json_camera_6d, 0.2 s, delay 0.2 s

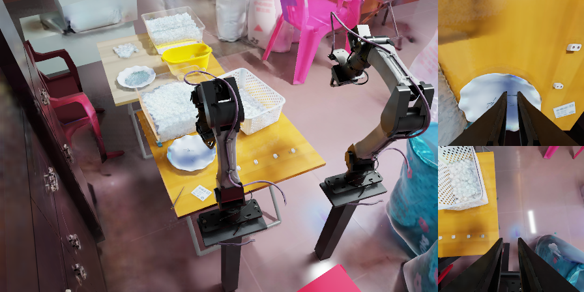R 423 -227 1230, -17 28 95, 94 -24 24, 23. L -34 -5 1297, 5 68 73, 42 65 -64, 15. Camera 991, -1 -69 -72
{"right": {"position": [0.423, -0.227, 1.230], "rotation": [-0.298, -0.929, 0.221, 0.940, -0.245, 0.238], "gripper": 0.023}, "left": {"position": [-0.034, -0.005, 1.297], "rotation": [0.906, -0.341, 0.251, 0.420, 0.648, -0.635], "gripper": 0.015}}

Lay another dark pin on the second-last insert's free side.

{"right": {"position": [0.423, -0.227, 1.230], "rotation": [-0.298, -0.928, 0.222, 0.940, -0.245, 0.239], "gripper": 0.023}, "left": {"position": [0.027, -0.002, 1.290], "rotation": [0.900, -0.378, 0.216, 0.424, 0.647, -0.634], "gripper": 0.014}}
